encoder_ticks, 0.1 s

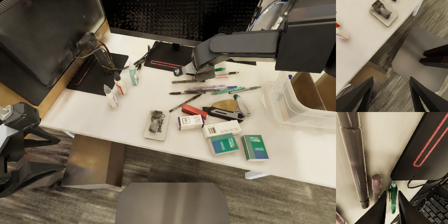R joints -75 19 106 -72 -34 26 60, 668 -113 14, 48 -19 -86, 87 21 44, 18. L joints -38 -68 27 145 72 -19 -68, 292 243 171, 24 -43 -87, -87 -50 0, 56. Torso joints 100. Base. Camera 219 26 461, 50 0 -87, 0 -100 0
1193,2269,3249,1232,1660,2339,2734,18,1621,1273,2353,3694,2869,1837,1276,56,100,0,0,2048

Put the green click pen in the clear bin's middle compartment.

1194,2269,3249,1233,1662,2337,2731,13,1621,1273,2353,3694,2869,1837,1276,57,100,0,0,2048
